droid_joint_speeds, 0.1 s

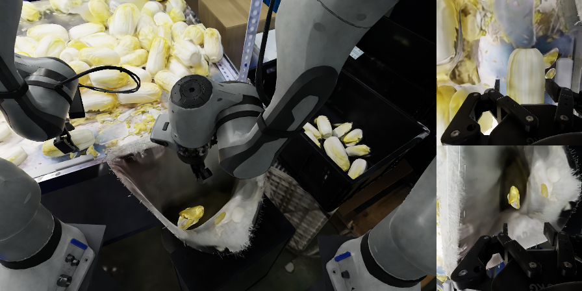R joints 35 13 24 -145 -45 160 -24, 228 60 64, 20 6 -98, -79 -58 -19, 62. L joints -20 7 19 -162 -90 175 -26, 332 433 33, 20 -6 -98, -90 -42 -16, 76. Camera -194 -10 710, 62 0 -79, 4 -100 2

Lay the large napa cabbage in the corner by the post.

[0.00, 0.00, 0.00, 0.00, 0.00, 0.00, 0.00, 0.30, 2.19, -1.39, -1.36, -0.87, 2.65, -0.41, -2.72, 0.13]
